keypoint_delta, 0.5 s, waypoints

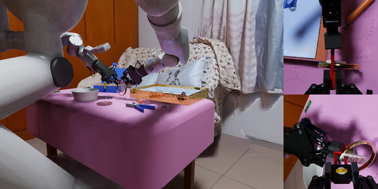R -71 84 879, -73 39 56, 56 81 17, 27. L -117 98 913, 77 64 -4, -43 48 -76, 7. Camera 180, 0 17 98, 100 1 0

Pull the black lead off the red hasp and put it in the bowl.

R511494491514521504485478495 L500500500503497505497503495
